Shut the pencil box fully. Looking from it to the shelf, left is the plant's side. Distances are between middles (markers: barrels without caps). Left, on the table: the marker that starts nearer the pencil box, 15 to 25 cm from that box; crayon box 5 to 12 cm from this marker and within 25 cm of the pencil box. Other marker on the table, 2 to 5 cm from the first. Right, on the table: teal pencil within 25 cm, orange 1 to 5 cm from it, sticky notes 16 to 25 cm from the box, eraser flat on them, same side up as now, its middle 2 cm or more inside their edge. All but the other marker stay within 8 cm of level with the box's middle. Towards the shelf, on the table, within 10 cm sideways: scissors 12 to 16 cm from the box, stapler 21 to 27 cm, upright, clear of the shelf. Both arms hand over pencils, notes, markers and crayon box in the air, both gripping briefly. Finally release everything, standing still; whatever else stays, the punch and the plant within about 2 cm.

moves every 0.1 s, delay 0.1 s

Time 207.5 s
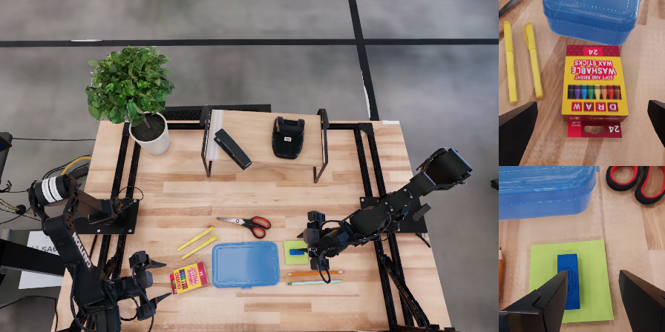C566 R542755293439579502503500600035 L441745265570567524532501405079

R492492510500504500500
R492492510500504500500
R492493511500504500500
R493493510500503500500
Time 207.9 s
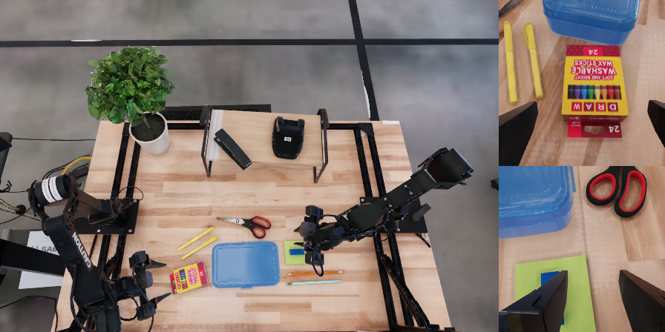C566 R539752298439579505509500600035 L441745265570567524532501405079

R493493509500503500500
R493493510500504500500
R492492511500504500500
R492492511500504500500
